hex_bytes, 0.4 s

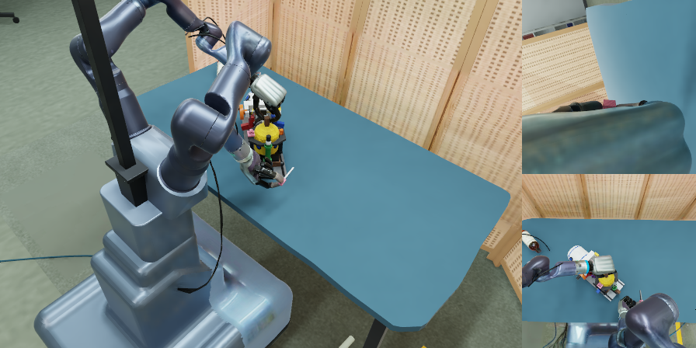R 74 885 896, 84 30 -44, -12 91 40, 14, tips -9 94 113, -27 109 145, -30 77 98, -43 78 81, -58 81 72. L 31 813 1108, -9 97 -24, 91 -2 -42, 18, tips -3 93 113, 16 110 146, 17 78 90, 32 83 76, 51 85 69. Camera 994, 1 69 72, 100 -1 0

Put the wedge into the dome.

7647FB5CA93656A5B9FFF800800800800800800800800800800800800800800800800800800800800800FFF800800800800800800800800800800800800800800800
